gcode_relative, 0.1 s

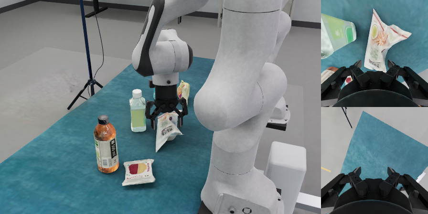R 442 -497 260, 0 0 -100, -91 -42 0, 85. L 255 39 57, -12 22 -97, -84 -55 -2, 85. Camera -52 902 689, 31 -80 -52, -93 -36 0

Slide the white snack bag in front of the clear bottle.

T1 G91 G1 X0.0 Y0.0 Z0.0 A0.0 B0.0 C0.0 S85.0
T2 G91 G1 X0.9 Y-1.5 Z12.1 A0.0 B0.0 C0.0 S84.6
